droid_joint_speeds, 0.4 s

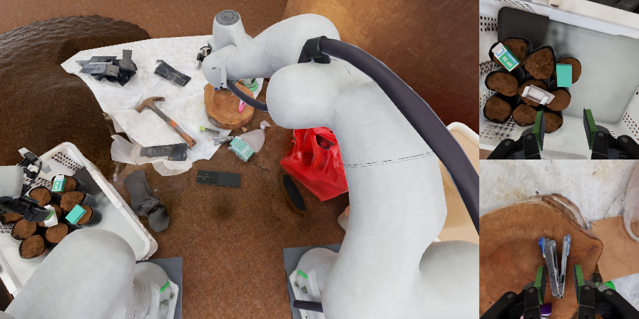R joints 9 69 12 -67 -20 142 -47, 742 -17 93, 14 2 -99, 96 -25 13, 39. L joints 61 -6 -12 -166 -2 160 86, 224 501 243, 0 0 -100, -57 -82 0, 52. Camera 69 15 883, 38 -7 -92, -8 -100 5

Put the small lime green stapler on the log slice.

[-0.04, 0.01, 0.06, 0.01, -0.08, -0.02, 0.03, 0.57, 0.00, 0.00, 0.00, 0.00, 0.00, 0.00, 0.00, 0.41]
